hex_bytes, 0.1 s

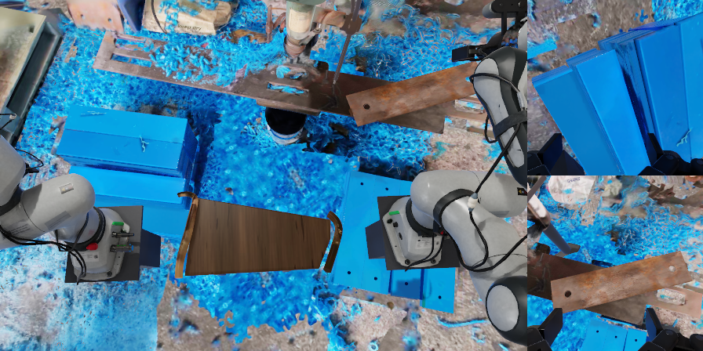R 521 787 539, -2 90 44, 100 0 4, 89. L -810 1224 331, 35 89 30, 39 -43 82, 90. Camera 1163, 0 96 28, 100 0 0

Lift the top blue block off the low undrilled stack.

80080080080080080001780178985F7CF7F07CF000
